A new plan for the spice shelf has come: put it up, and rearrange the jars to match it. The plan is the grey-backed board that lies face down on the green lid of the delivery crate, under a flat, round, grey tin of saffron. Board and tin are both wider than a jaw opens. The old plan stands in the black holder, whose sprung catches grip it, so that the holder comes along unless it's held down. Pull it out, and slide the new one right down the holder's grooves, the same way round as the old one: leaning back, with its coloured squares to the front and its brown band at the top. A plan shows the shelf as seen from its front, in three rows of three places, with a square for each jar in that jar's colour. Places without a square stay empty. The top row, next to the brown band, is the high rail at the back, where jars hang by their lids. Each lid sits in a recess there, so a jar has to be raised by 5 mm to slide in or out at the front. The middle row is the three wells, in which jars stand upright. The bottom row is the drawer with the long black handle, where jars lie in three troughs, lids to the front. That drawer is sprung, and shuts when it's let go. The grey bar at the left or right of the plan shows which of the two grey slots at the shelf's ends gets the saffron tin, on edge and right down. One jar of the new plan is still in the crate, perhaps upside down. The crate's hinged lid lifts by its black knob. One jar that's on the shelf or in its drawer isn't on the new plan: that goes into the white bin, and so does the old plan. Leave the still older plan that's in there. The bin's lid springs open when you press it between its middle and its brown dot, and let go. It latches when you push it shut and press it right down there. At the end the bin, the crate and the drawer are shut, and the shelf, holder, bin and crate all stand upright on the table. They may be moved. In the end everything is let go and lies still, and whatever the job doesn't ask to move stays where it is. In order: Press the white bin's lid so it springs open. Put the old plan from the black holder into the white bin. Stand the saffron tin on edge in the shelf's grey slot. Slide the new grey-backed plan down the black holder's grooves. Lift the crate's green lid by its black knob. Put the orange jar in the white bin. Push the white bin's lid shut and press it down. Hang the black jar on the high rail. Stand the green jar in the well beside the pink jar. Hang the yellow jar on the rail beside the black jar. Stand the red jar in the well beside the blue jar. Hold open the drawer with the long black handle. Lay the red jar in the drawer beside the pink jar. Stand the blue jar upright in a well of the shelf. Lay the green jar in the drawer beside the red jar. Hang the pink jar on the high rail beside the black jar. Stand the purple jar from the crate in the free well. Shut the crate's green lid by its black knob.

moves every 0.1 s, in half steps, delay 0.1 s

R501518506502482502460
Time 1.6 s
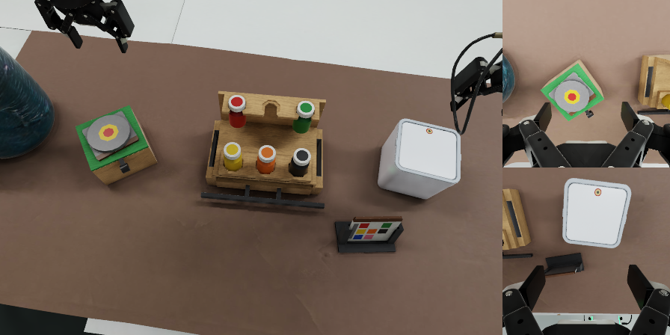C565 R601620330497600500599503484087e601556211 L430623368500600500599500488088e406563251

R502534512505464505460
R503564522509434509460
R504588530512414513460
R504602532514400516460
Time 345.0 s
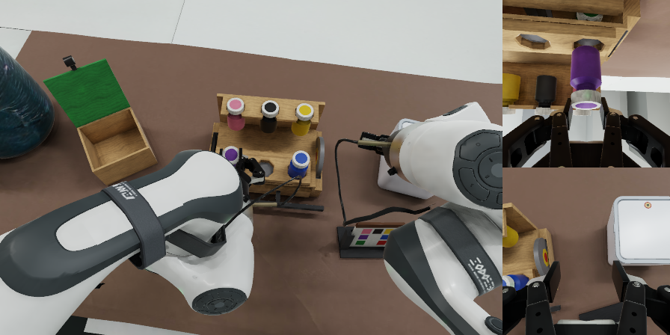C565 R568639325515583554596500473058e591555182 L491656330500550587400502499038e415556218

L492520485
L490522487
L491522491496498501490
L492522497490498499490
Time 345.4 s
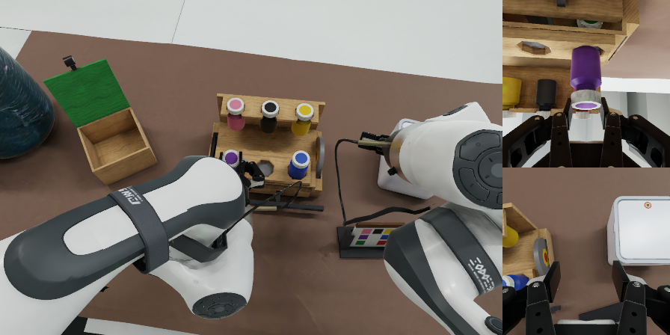C565 R568639325515583554596500473058e591555182 L491657329500550587400502499038e415556218

L494522501484498500490
L495522505476498501490
L497518508470498502490
L500516512468500502490
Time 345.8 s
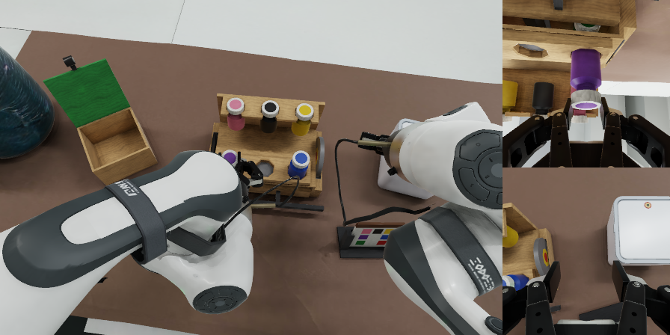C565 R568639325515583554596500473058e591555182 L490659330498553584400502497038e415556219

L502516514468502502490
L502516512470502502490
L502514512474502501490
L502514512478502503490
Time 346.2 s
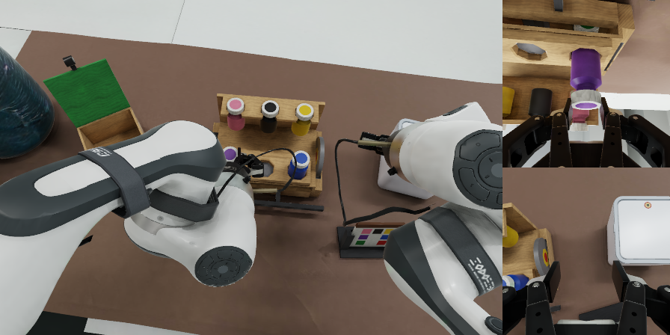C565 R568639325515583554596500473058e591555182 L490659333497564577400501496038e415556222

L502512514482502502490
L501510510486502502490
L501508506490502499490
L501504504492502499490
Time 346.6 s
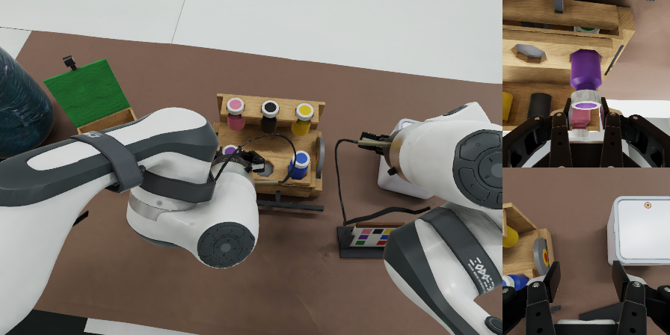C565 R568639325515583554596500473058e591555182 L491661334497568573400499496038e414557225

L500502502494502499490
L500502502494502501490
L500500502494502501490
hold
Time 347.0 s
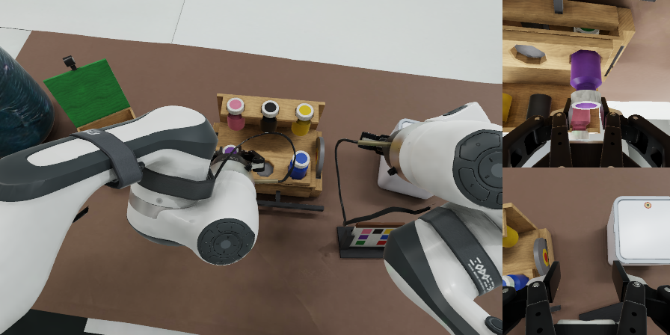C565 R568639325515583554596500473058e591555182 L491661334497569572400499496038e414557226

hold
hold
hold
hold
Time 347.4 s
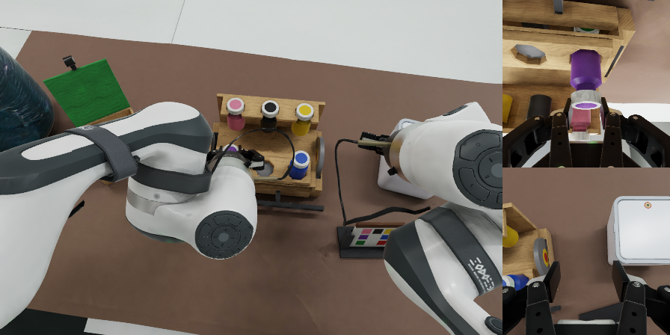C565 R568639325515583554596500473058e591555182 L491661335498570571400499497038e414557226

hold
L500502498500500500522
L500502498500500500522
L500502498500500500522
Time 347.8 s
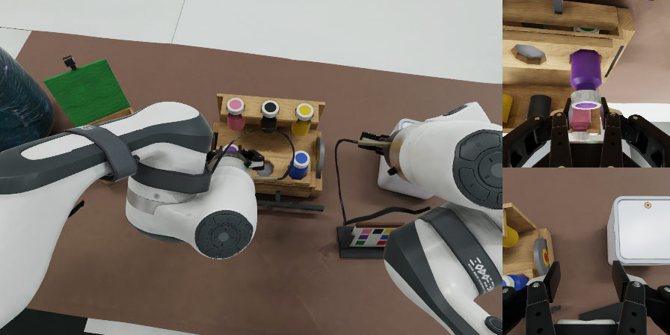C565 R568639325515583554596500473058e591555182 L491661335498570571400499497042e414557226

L500502498500500500515
L501502496
L501502496
L501502496
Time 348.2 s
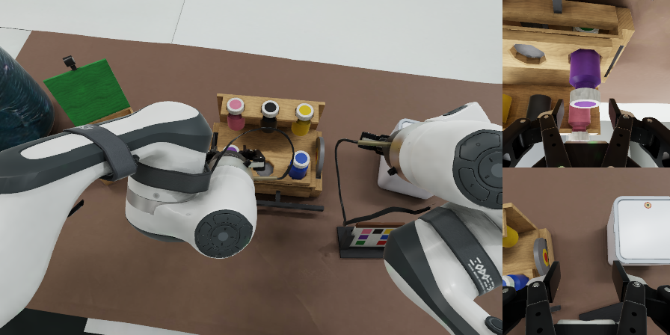C565 R568639325515583554596500473058e591555182 L490661335498570571400499497060e414557226

hold
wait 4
L497480480
L497460460
L458440475494494499500
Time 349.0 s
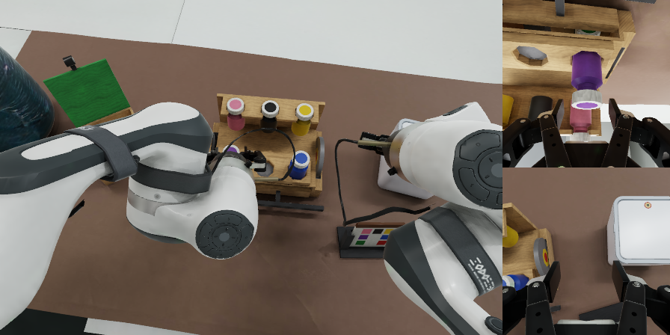C565 R568639325515583554596500473058e591555182 L491661334498572570400500497060e414557225

L415422499494490499500
L375418530492484497500
L357424549489482495500
L356436553487482494500
